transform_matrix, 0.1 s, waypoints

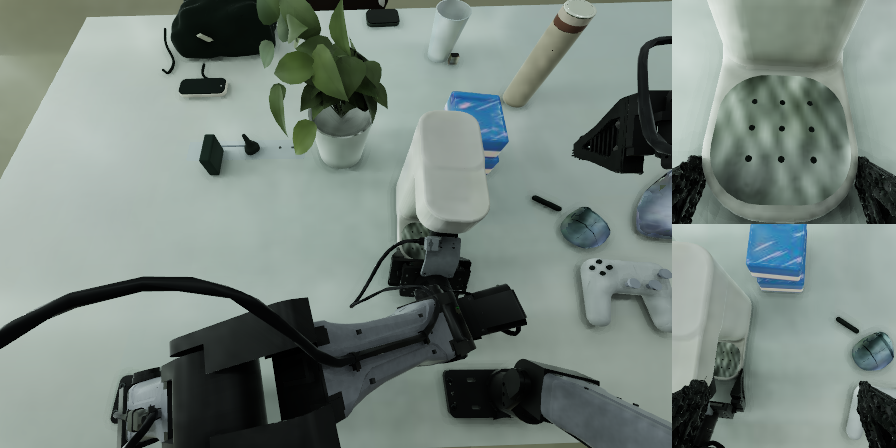R 276 -322 300, 47 3 -88, 1 -100 -3, 93. L 241 -169 17, 79 -9 -61, -9 -100 2, 92. Camera 84 0 550, 39 0 -92, -2 -100 -1
right matrix: 0.881 0.005 0.473 0.276 -0.009 -1.000 0.028 -0.322 0.473 -0.029 -0.881 0.300; gripper: 0.093
left matrix: 0.610 -0.092 0.787 0.241 -0.037 -0.995 -0.088 -0.169 0.791 0.024 -0.611 0.017; gripper: 0.092

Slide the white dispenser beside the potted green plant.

right matrix: 0.878 0.005 0.478 0.276 -0.011 -0.999 0.031 -0.322 0.478 -0.033 -0.878 0.300; gripper: 0.094
left matrix: 0.587 -0.042 0.808 0.248 -0.041 -0.999 -0.022 -0.151 0.808 -0.021 -0.588 0.018; gripper: 0.052
